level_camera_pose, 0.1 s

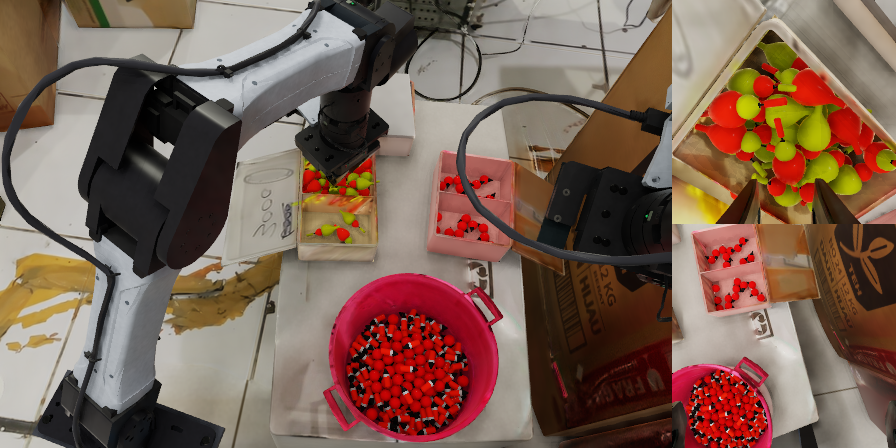R 251 415 198, 13 91 40, 94 1 -33, 98. L 29 638 395, 0 100 -1, 75 1 66, 27. Camera 713, 3 90 44, 100 -4 0
R563604299513591540594501467098 L507660349500600499575501566027

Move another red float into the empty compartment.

L507664349500600500575500566026
